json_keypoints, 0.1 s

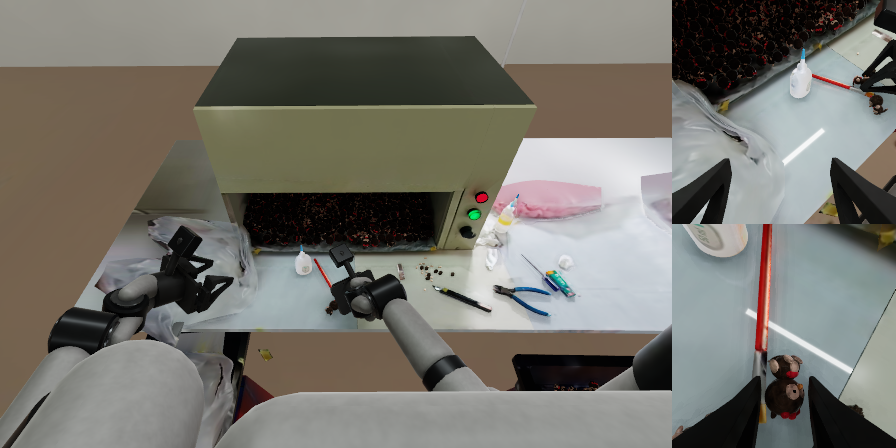R 512 42 17, 53 31 -79, 50 -86 -1, 30. L 456 295 173, 66 -53 -53, -64 -77 -2, 63. Base. Camera 66 57 717, 69 0 -72, 0 -100 -1
{"right": {"points": [448.6, 4.1, 112.0, 499.3, 63.3, 17.4, 524.3, 20.4, 17.1]}, "left": {"points": [377.5, 359.3, 237.0, 429.7, 263.3, 172.4, 482.7, 327.1, 173.6]}, "base": [0.0, 0.0, 0.000]}

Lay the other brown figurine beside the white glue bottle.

{"right": {"points": [450.1, 4.1, 113.0, 503.2, 59.2, 18.6, 523.0, 25.8, 18.2]}, "left": {"points": [377.7, 359.3, 237.2, 429.5, 262.8, 172.5, 483.4, 327.7, 173.9]}}
